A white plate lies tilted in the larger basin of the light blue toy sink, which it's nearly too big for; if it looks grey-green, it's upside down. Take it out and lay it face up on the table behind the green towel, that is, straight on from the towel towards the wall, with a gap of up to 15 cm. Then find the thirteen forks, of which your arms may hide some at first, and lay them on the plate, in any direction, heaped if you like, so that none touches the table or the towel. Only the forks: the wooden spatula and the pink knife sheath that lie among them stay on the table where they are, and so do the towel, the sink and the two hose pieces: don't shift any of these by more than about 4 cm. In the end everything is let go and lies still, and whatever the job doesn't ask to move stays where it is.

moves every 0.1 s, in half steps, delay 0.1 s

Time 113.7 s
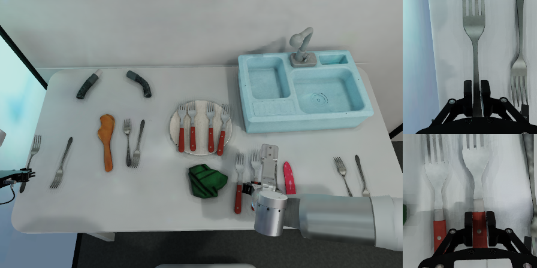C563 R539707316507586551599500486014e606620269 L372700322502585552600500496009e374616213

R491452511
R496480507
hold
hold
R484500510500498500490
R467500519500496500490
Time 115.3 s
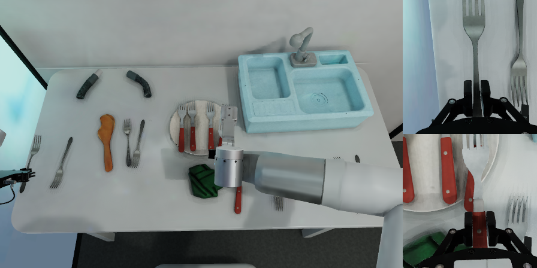C563 R514700340503585552600500496014e585621282 L372700322502585552600500496009e374616214

R463500561500496500490 L559502517
R463500561e455528512 L568500520
R463500561500498500490e454536510 L574500522
R461504556 L574500522
R468520546500498503490 L574500519
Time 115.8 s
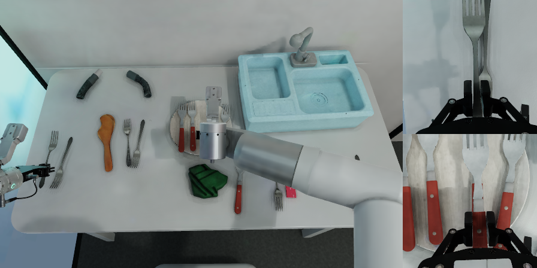C563 R505700355501585552600499499015e574626285 L386700326502585552600500497009e374618218

R476536537 L572500521500500500492
R490542518e477542496 L574498522
R497534503e490542494 L574498522
R498522496497500500514 L574498522
R498508499500500500510 L572500521
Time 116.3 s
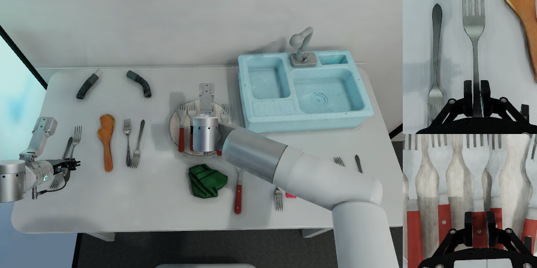C563 R501707361500585552600500500015e567632286 L403701331501586552600500498009e374621226

R498470499502500501507 L574498522
R498442496 L572498521
R508440478e531494495 L574498522
R518458458502502501500e545504491 L572500521
R523488440499504502500 L574500522501500498492
